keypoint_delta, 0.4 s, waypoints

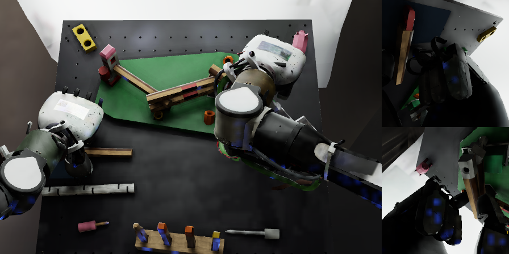R 69 774 381, -53 76 37, -61 -5 -79, 12, tips 41 90 64, 42 52 68, 23 74 2, 36 73 -13, 47 71 -29. L -209 841 298, 34 94 -8, 4 7 100, 27, tips 35 -99 76, 32 -44 78, 25 -73 17, 41 -70 5, 56 -67 -8. Camera 854, -3 93 37, 100 3 0

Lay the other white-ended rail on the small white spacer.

R500500500508501510492499490t500502501i500497501 L501507500499500487499501510t500504499i500498499
